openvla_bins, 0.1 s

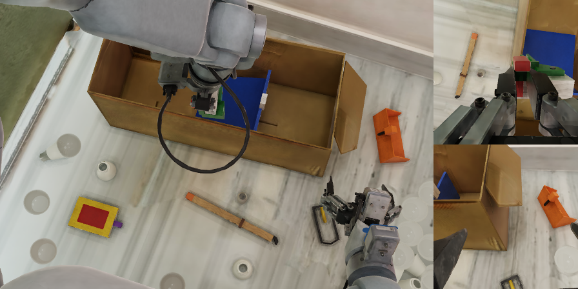R 274 72 1000, 12 -59 80, 99 16 -3, 101. L -30 -73 952, -11 27 96, 12 -95 28, 12. Camera 1211, 0 -30 -95

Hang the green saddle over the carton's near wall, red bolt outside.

128 128 128 128 128 128 255 128 129 130 126 129 134 0
